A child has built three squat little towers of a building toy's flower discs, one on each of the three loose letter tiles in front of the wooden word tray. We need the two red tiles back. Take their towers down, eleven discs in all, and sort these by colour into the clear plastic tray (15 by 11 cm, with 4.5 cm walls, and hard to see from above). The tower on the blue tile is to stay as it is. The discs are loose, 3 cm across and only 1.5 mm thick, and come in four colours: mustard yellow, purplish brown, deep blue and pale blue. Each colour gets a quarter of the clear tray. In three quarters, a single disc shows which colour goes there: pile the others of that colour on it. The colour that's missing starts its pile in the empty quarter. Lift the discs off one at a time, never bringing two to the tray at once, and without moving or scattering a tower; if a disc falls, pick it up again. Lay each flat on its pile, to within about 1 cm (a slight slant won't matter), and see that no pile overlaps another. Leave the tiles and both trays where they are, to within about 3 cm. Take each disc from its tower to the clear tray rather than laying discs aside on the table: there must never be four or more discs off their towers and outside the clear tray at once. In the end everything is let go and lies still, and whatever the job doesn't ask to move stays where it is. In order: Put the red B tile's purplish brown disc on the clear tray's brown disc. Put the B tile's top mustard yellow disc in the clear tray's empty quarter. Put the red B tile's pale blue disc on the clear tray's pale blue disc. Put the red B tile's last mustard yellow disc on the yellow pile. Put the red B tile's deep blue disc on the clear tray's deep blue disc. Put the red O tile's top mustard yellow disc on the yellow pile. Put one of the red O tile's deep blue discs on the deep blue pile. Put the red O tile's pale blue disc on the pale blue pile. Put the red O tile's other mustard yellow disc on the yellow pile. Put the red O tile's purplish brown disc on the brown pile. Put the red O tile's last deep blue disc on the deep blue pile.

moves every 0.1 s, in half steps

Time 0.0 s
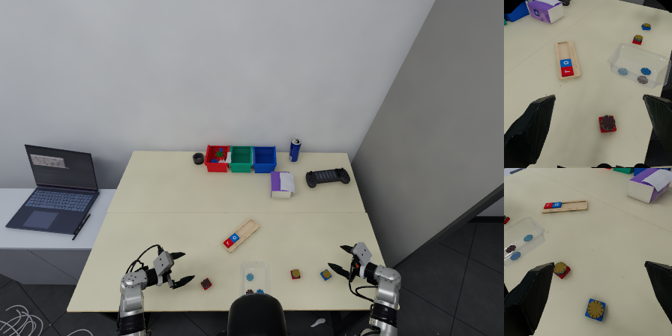C549 R576716337431542559568509573084e586701270 L450714326578542547552498415083e428702263

L507502496497506514476
L514506494495512528476
L520512491492518540487
L520514491492518543500
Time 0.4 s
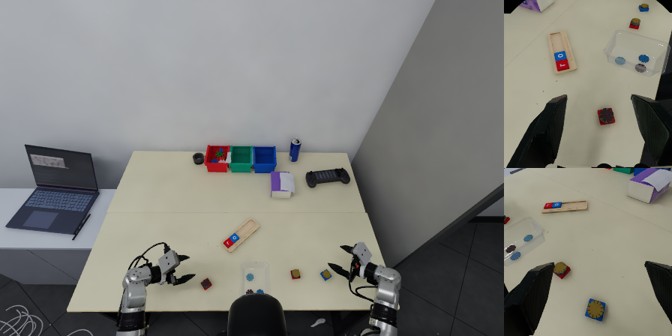C549 R576716337431542559568509573084e586701270 L452715325573555540546504411060e426698265

L517522491491518541500e489450511
L517524491491518541500e490450513
L517528491491518541500
L520530491491518538500
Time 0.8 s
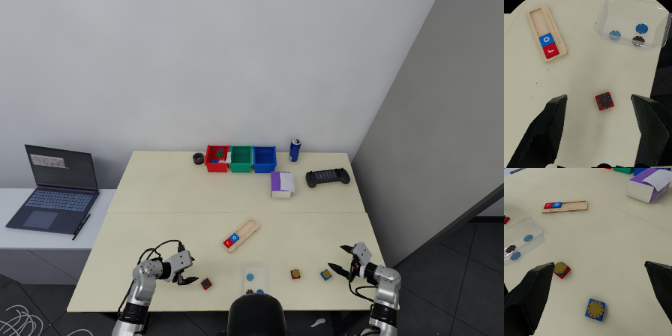C549 R576716337431542559568509573084e586701270 L455718324561574529533509406060e425690268

L511536491491516541500
L508540491489516543500
L507544490489516543500
L504548490491516544500
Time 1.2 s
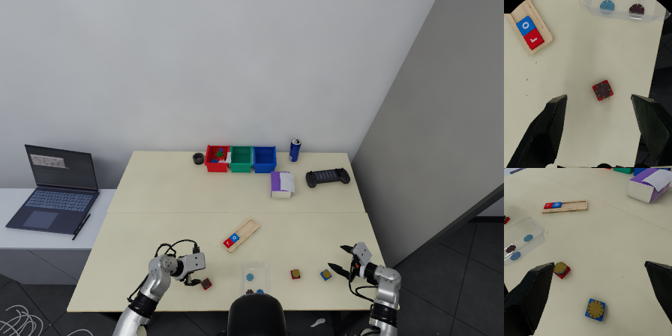C549 R576716337431542559568509573084e586701270 L458722323547586521521512403060e425687272

L501552490488514544500
L503552491489516543500
L500552492491514541500
L497550492492512537500e513496535
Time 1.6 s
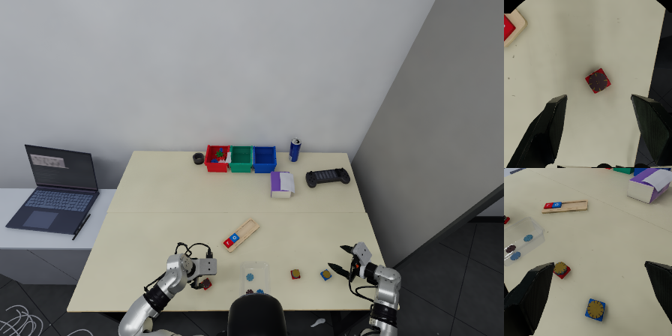C549 R576716337431542559568509573084e586701270 L459730322526596512508510401060e428688279

L496540496495510531500e513494532
L496534496495508526500
L494528497496506521500
L496520501497506517500
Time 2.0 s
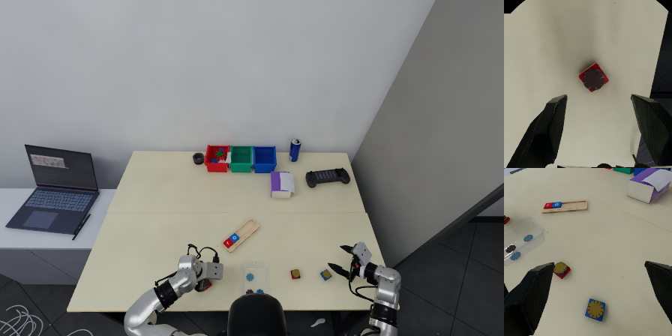C549 R576716337431542559568509573084e586701270 L459736321511599506500506400060e430688284

L496516504499504516500
L499516504500504514500
L497516506500504514500e510492518
L497510506502504510500e507486515
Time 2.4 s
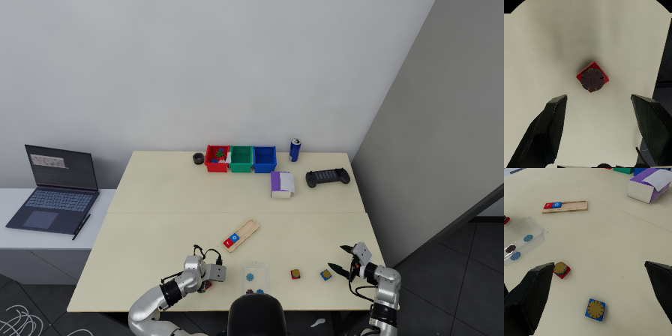C549 R576716337431542559568509573084e586701270 L459739321503600505496506400060e431688287

L497506503500502506500
L496504499
L497498506
L499496507
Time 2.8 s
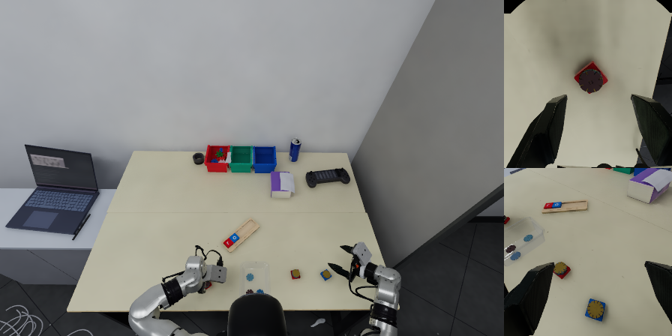C549 R576716337431542559568509573084e586701270 L459740320502600504495504400060e432687288

L499496507
L497496506
L499498504
hold
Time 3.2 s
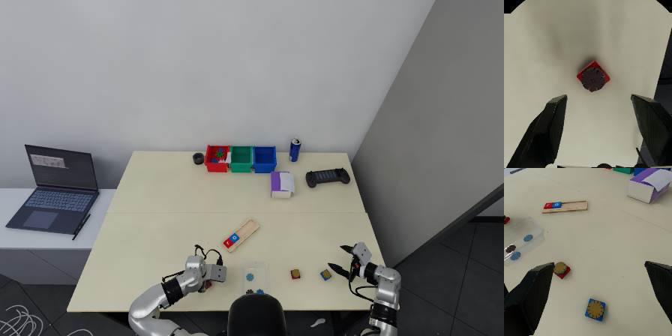C549 R576716337431542559568509573084e586701270 L459740321501600505496505400060e432687288

hold
hold
L500514503500500500485
L500526503500500500485
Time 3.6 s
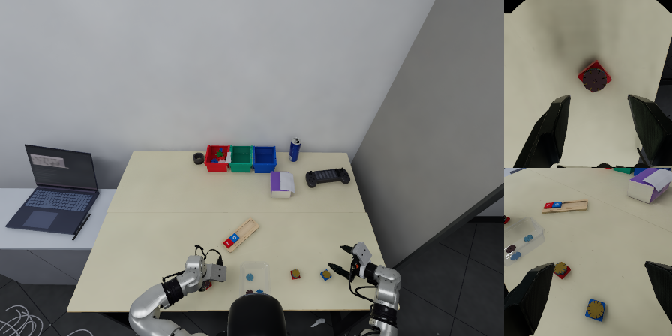C549 R576716337431542559568509573084e586701270 L459740321501600505496505400051e432687288

L500532503500500500491
L500530503
L499524504
L497522503
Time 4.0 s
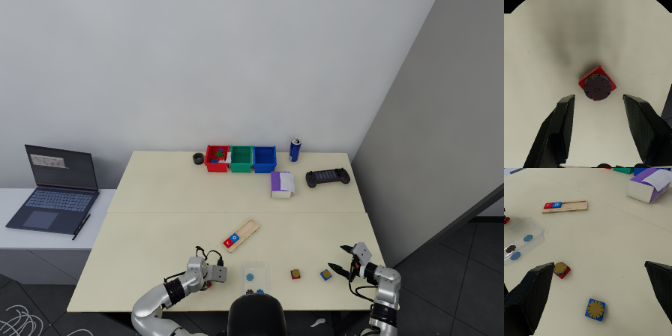C549 R576716337431542559568509573084e586701270 L459745322501600505497505400046e433689288

L499520501
L500520500
L501520501
L499514501
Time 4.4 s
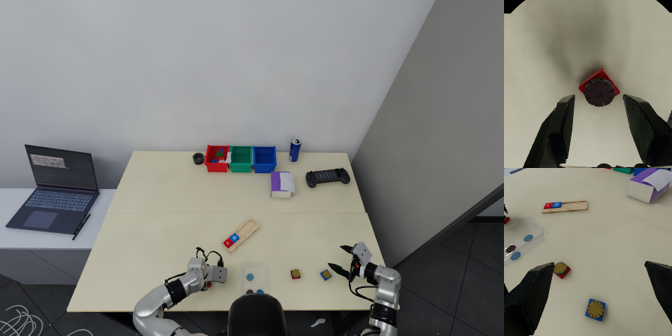C549 R576716337431542559568509573084e586701270 L459748323501600505497505400046e433691289

L500508500
L499504499
L500504497
L500504497
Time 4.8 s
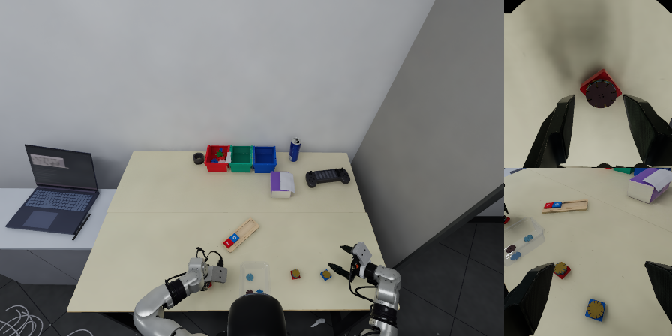C549 R576716337431542559568509573084e586701270 L458748323501600505497505400046e433691289

L500504497
hold
hold
hold
hold
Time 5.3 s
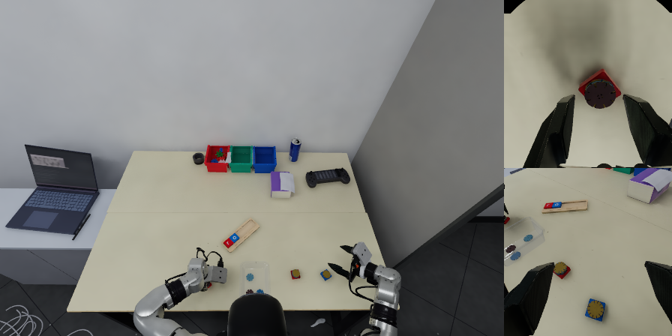C549 R576716337431542559568509573084e586701270 L458749323501600505497505400046e433691289

L500500500500500500476
L500500500500500500476
L500500500500500500487
L500500500500500500495
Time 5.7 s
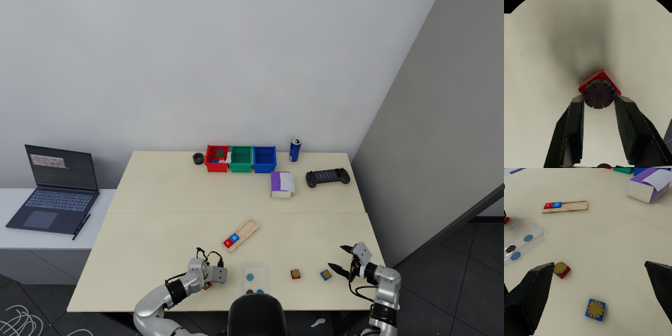C549 R576716337431542559568509573084e586701270 L458749323501600505497505400027e433691289

L500500500500500500495
L500500500500500500495
L500496500500500500505
L500490500
L500446500
L499402501
L499418501
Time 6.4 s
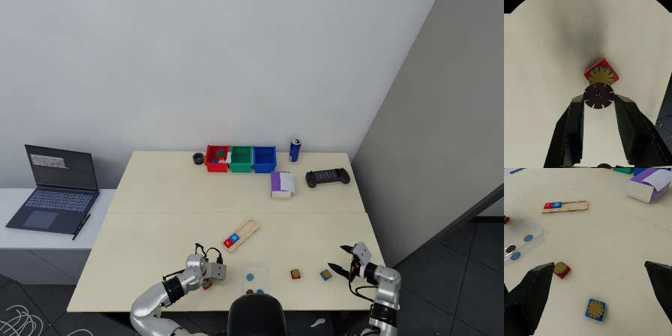C549 R576716337431542559568509573084e586701270 L458739323500600507496507400027e432687289

L504464496
L501494496
L500494500
L501494501
L500494500
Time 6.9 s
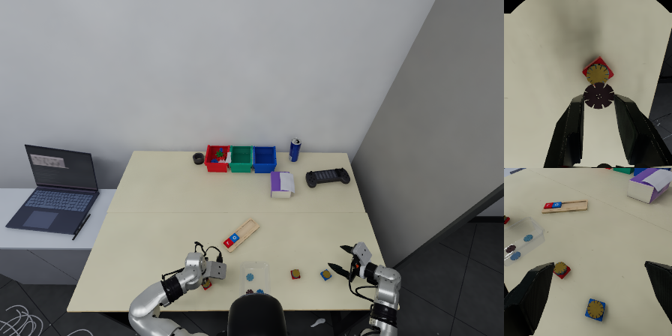C549 R576716337431542559568509573084e586701270 L458737322501600505496505400027e432685288

L499496501
hold
hold
hold
L499490501
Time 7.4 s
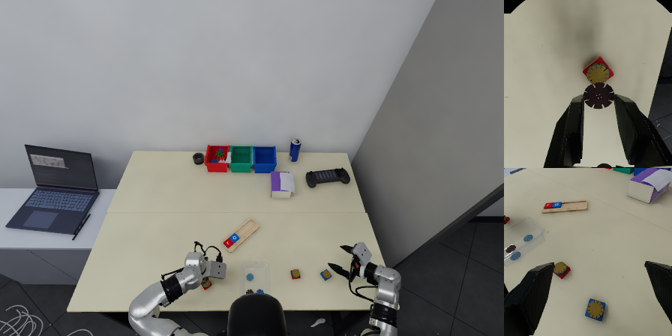C549 R576716337431542559568509573084e586701270 L458736323501600506496506400027e432685289

L499482501
L530488495
L561498486
L576506482
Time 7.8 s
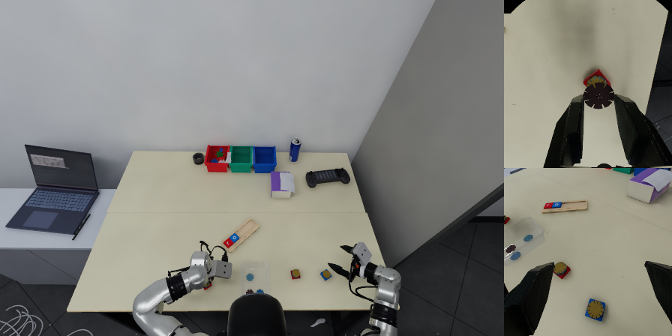C549 R576716337431542559568509573084e586701270 L465734322502600505495506400027e435685292

L570508482e547500552
L572508483e555498553
L570512476
L570514474
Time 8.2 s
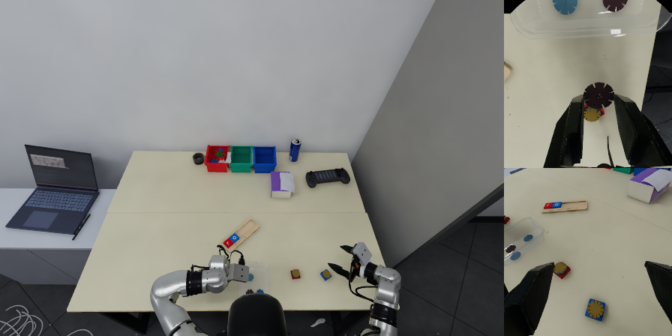C549 R576716337431542559568509573084e586701270 L479734319502600506495506400027e445685301

L568510482496500501500
L542506488500498503500
L537506491
L527506493503496503500e537448519
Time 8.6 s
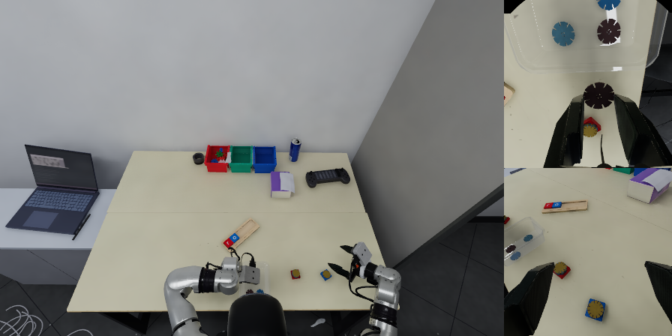C549 R576716337431542559568509573084e586701270 L487735318502600505495505400027e452686305

L538506484e547446521
L536508468494496503500
L539510468490498502500
L527508481493498502500
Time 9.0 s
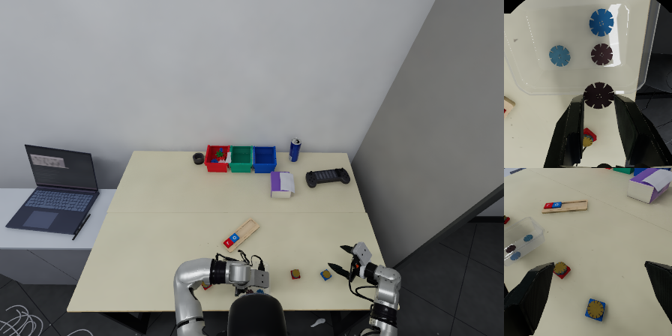C549 R576716337431542559568509573084e586701270 L494736316501600506495506400027e460680309

L521502493
L520502494
L518502495
L517502497
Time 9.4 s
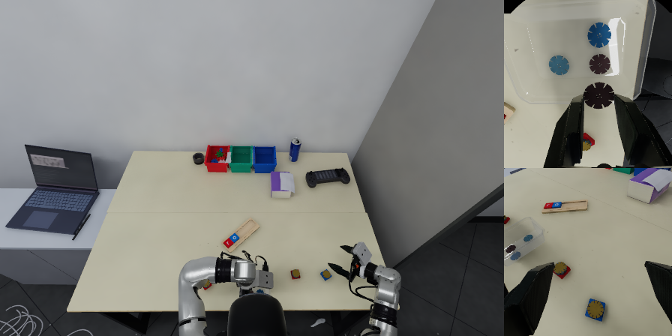C549 R576716337431542559568509573084e586701270 L498736315501600506495506400027e464679309

L515502496e520484503
L515502496e518478501
L508506494
L504508493
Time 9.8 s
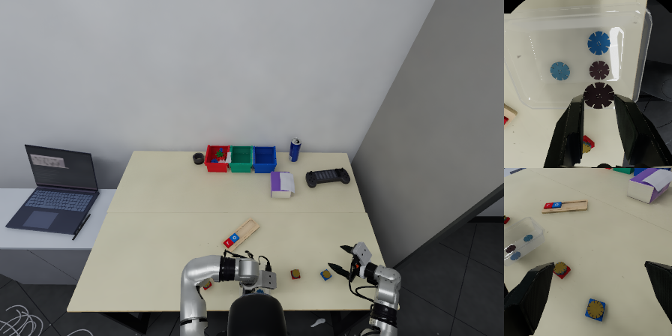C549 R576716337431542559568509573084e586701270 L500735315501600506495506400027e466677310

L500506497
hold
hold
L500516497
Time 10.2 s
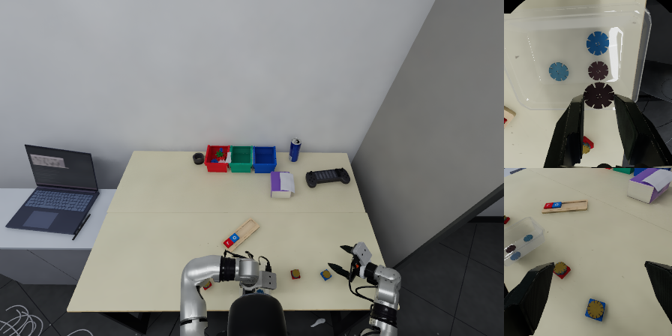C549 R576716337431542559568509573084e586701270 L500736315501600506495506400027e466677310

L499528499
L499542499
L499546501
L500544503e508504500
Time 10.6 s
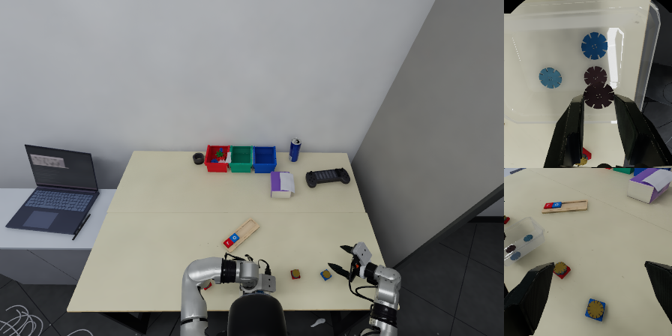C549 R576716337431542559568509573084e586701270 L500742314501600504496504400027e466680310

L501536504e510494501
L499530499
L499526496
L500522497
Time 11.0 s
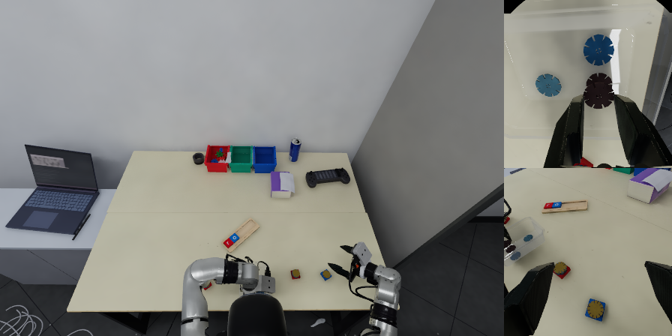C549 R576716337431542559568509573084e586701270 L500747314501600505496505400027e467680310

L500522497
L500520500
L499520501e507502501
L499514501e507496501
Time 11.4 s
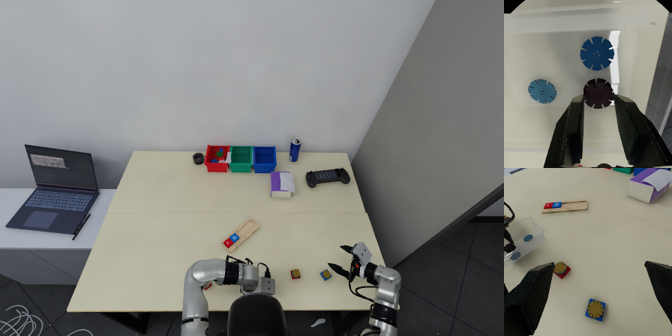C549 R576716337431542559568509573084e586701270 L500750314501600505496505400027e468682310

L500510500
L500504497
hold
hold
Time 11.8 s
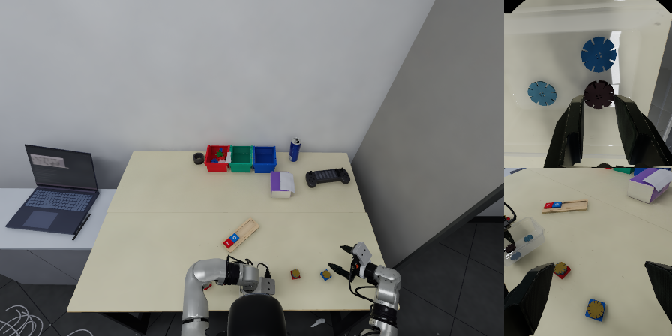C549 R576716337431542559568509573084e586701270 L500751314501600506496506400027e468681310

hold
hold
L500500500500500500514
L500500500500500500509
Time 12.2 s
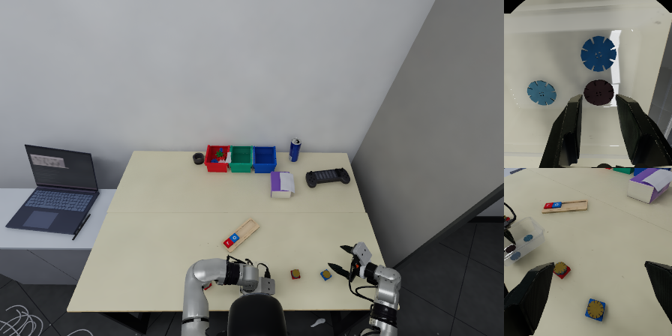C549 R576716337431542559568509573084e586701270 L500751314501600506496506400031e468681310

L500500500500500500505
hold
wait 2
L500468500
L500436500
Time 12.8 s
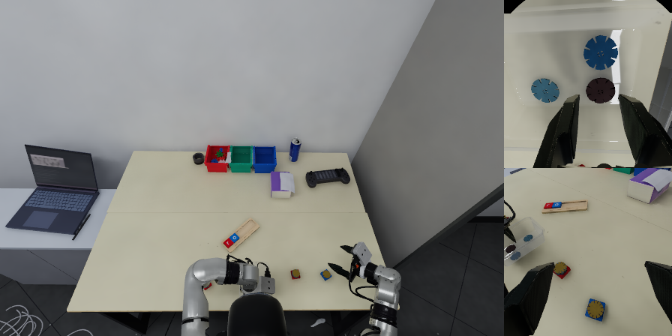C549 R576716337431542559568509573084e586701270 L500750315501600506496506400037e468680310

L486426500500500500508
L473438499497500500508
L448466502497500500505
L432486509
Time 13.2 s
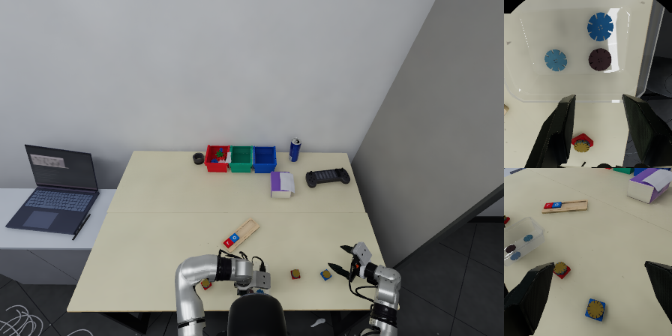C549 R576716337431542559568509573084e586701270 L495738315500600505497505400044e463672309

L431500514
L428504514
L425504514
L427504515
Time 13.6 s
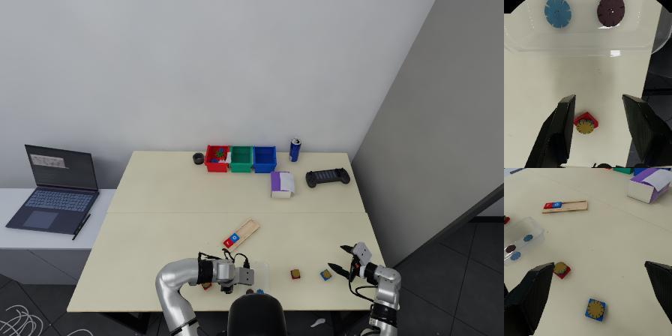C549 R576716337431542559568509573084e586701270 L480738318501600505498505400044e450669303

L428504517
L424504515
L427504515
L434512514
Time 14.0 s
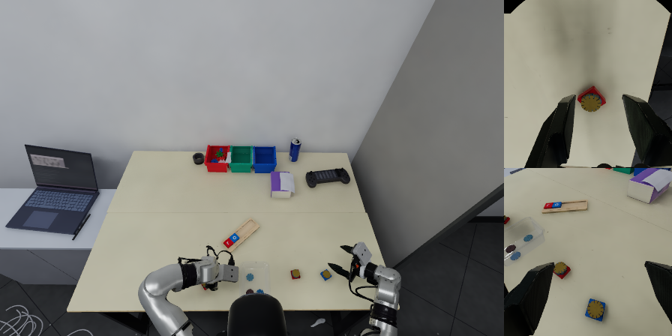C549 R576716337431542559568509573084e586701270 L468738320501600505497505400044e442667297

L441518512
L452516512
L468526505
L480530503
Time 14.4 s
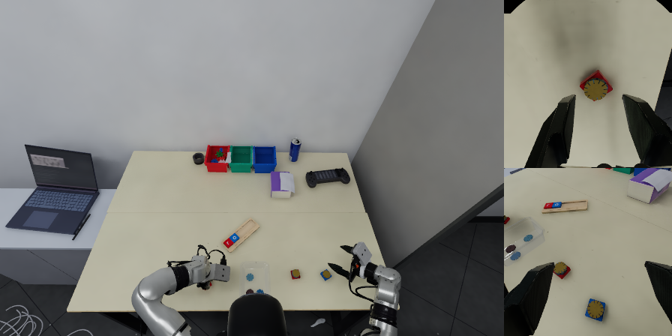C549 R576716337431542559568509573084e586701270 L461741322501600505496505400044e439668295

L484532502
L490526504
L490524504
L490522504
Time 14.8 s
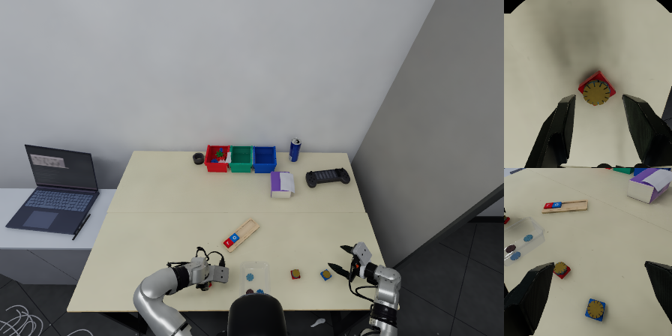C549 R576716337431542559568509573084e586701270 L460745322501600505496505400044e439671295

L490520502
L490520502
L490518502
L493512502
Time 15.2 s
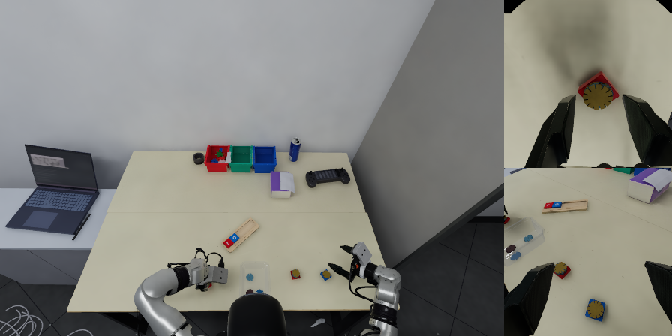C549 R576716337431542559568509573084e586701270 L459748322501600506496506400044e439672296

L494508500
L496506499
L496506499
L496504499
L494504497
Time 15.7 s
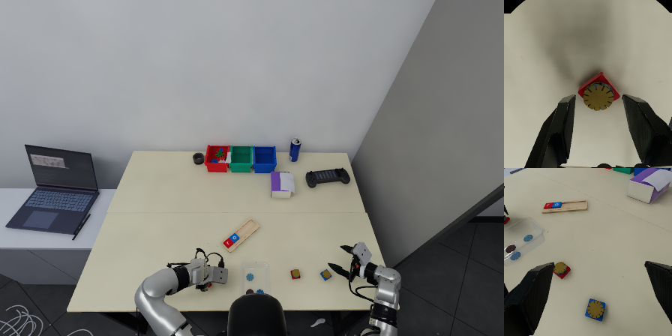C549 R576716337431542559568509573084e586701270 L459748322501600506496506400044e439672296

L494504500
L496502499
hold
hold
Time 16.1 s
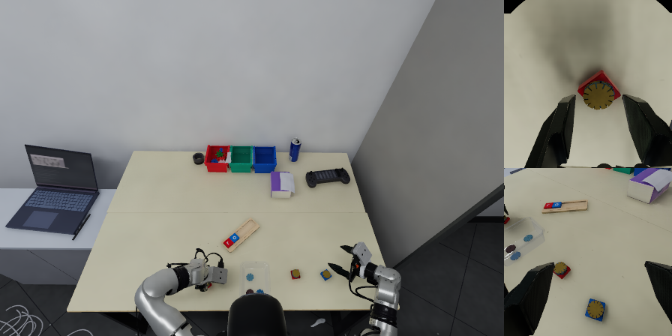C549 R576716337431542559568509573084e586701270 L459749322501600506496506400044e439673296

hold
L500500500500500500478
L500500500500500500478
L500500500500500500487
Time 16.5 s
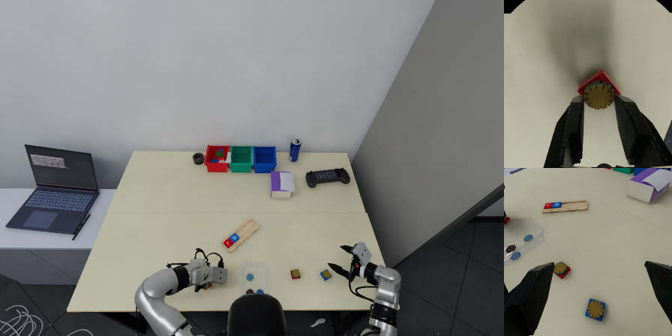C549 R576716337431542559568509573084e586701270 L458749322501600506496506400027e439672296

L500500500500500500495
L500500500500500500495
L500500500500500500495
L500494500500500500505
L500490500
L499446501
L500404503
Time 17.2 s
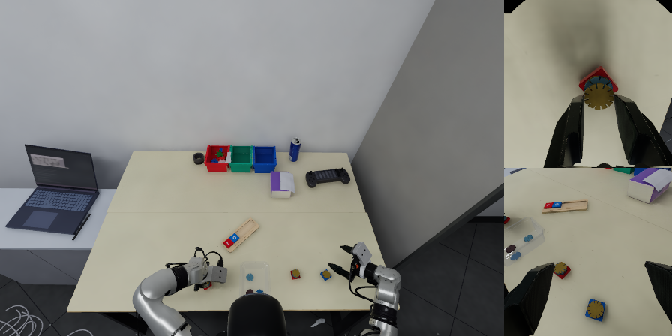C549 R576716337431542559568509573084e586701270 L458743323501600507496507400027e438670295

L500424500
L503470491
L501498493
hold
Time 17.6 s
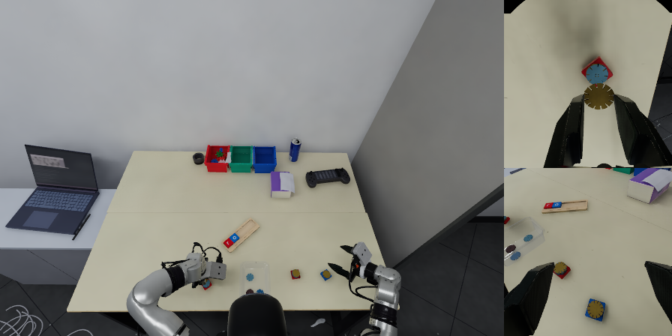C549 R576716337431542559568509573084e586701270 L458737322501600506496506400027e437666292

hold
hold
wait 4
L531502505
L561504509
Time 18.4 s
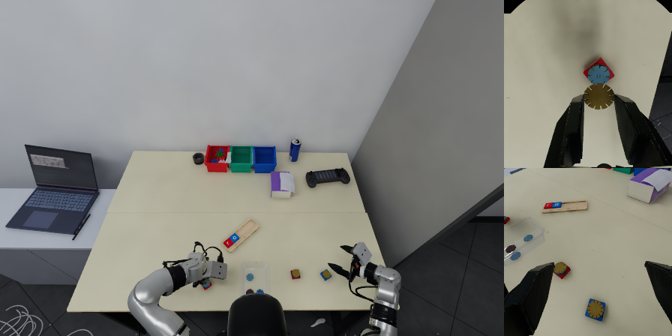C549 R576716337431542559568509573084e586701270 L461736323500600506495506400027e439666293

L571502507
L571504505
L574504507
L572504506
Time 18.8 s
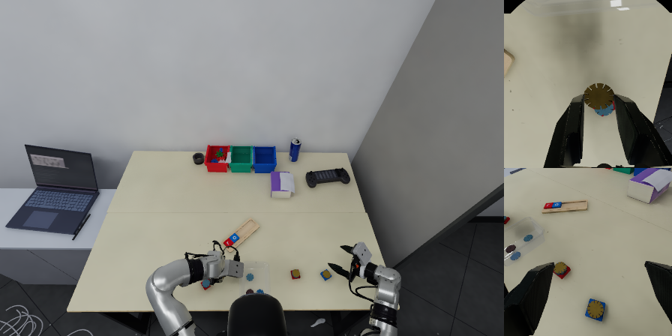C549 R576716337431542559568509573084e586701270 L474737324500600506493506400027e448667301

L571502507
L574504507
L569504506
L568502508
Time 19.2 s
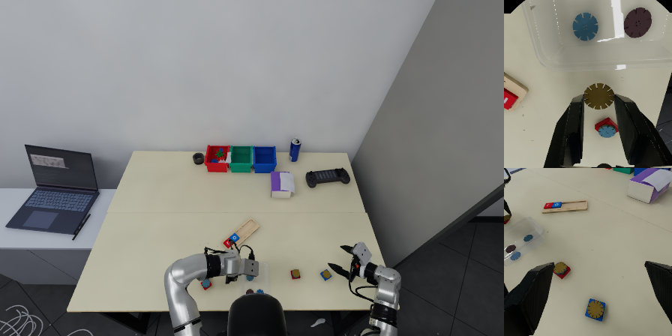C549 R576716337431542559568509573084e586701270 L485738326500600506494506400027e457669306

L574502510e558526520
L571504507e557526516
L569500512
L574498516
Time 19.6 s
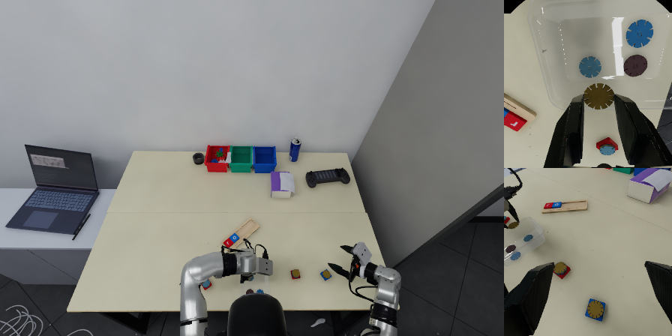C549 R576716337431542559568509573084e586701270 L499739326500600505494505400027e468673309

L571500513
L551504516
L534512514
L521526510
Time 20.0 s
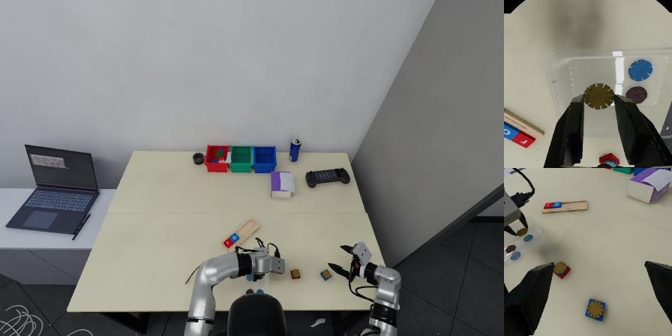C549 R576716337431542559568509573084e586701270 L508740328500600505495505400027e477675309

L510538504
L501540504
L501532504
L501526504
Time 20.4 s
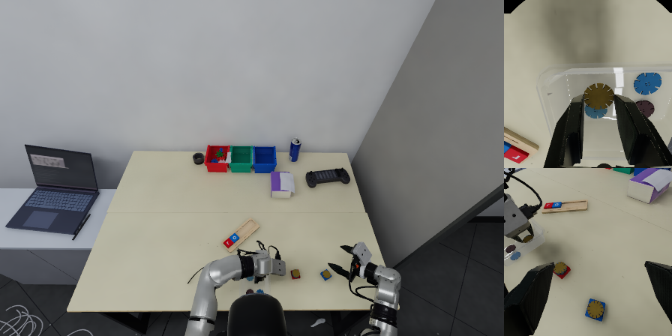C549 R576716337431542559568509573084e586701270 L509746328501600505496505400027e479680309

L500522503
L501520501
L500518503
L501520501
